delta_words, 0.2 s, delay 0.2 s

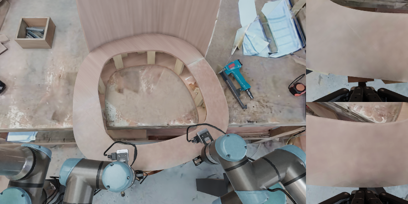R 228 859 73, 0 100 -1, 89 0 45, 0. L -81 865 -3, 0 100 -1, 100 0 8, 0. Camera 999, 2 94 35, 100 -2 0

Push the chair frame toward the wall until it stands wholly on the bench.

R right 0 tipaway 0 L right 1 near 7 tipaway 0 open 1
